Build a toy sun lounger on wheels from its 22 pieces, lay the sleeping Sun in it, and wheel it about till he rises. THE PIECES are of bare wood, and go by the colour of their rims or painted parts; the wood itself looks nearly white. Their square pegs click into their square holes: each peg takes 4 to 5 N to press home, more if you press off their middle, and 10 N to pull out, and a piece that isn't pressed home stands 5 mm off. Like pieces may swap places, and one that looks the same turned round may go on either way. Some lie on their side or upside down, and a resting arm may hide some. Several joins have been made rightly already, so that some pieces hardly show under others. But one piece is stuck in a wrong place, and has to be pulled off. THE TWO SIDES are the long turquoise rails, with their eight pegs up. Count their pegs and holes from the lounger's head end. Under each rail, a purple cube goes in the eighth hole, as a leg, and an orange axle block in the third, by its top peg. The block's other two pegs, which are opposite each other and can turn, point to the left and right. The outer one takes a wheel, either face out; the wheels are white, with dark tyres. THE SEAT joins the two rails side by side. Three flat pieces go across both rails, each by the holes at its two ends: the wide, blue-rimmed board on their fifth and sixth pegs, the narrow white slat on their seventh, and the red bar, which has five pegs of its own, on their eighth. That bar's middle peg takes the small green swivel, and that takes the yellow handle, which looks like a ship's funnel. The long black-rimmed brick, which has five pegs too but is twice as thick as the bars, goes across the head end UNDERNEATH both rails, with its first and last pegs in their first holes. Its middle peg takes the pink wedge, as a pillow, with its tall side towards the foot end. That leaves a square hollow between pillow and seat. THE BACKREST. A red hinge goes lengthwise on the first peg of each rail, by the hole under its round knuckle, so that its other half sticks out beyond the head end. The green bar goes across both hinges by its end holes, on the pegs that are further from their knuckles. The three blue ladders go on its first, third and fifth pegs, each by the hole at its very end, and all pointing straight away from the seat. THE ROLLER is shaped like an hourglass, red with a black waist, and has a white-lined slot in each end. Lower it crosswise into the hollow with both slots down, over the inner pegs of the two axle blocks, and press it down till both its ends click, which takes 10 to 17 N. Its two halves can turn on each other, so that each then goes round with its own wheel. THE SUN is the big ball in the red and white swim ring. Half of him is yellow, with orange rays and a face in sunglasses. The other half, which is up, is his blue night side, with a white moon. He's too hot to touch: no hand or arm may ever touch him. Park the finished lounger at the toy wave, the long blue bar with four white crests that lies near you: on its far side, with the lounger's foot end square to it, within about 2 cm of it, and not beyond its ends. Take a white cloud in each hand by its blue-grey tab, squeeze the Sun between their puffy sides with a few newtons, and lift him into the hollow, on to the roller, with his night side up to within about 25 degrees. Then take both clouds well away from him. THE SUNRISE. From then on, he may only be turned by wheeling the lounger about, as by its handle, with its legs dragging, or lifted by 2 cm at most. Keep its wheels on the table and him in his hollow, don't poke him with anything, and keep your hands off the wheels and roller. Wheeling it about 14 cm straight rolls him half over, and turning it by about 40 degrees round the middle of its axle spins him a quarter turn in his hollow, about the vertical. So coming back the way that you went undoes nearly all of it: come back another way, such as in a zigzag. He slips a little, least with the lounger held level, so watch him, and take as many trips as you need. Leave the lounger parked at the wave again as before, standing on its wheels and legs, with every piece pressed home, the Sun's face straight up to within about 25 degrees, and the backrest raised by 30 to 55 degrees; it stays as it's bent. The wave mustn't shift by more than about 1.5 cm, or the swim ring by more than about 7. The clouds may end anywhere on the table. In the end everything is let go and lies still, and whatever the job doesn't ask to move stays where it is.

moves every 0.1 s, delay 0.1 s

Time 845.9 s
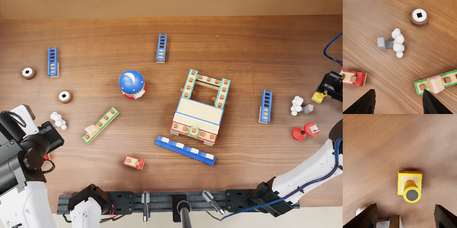C572 R639685333509598516586500449055 L410654290470582548584500554043

R505506500
R504501502
R504497503
R503496504
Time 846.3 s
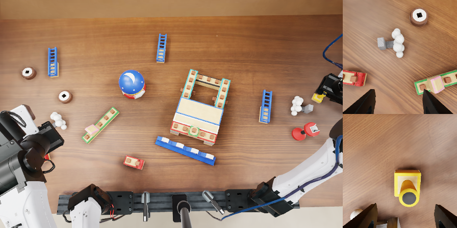C572 R639688332508599514585501447055 L410654290470582548584500554043

R503496504
R502497503
R501498502
R501499501
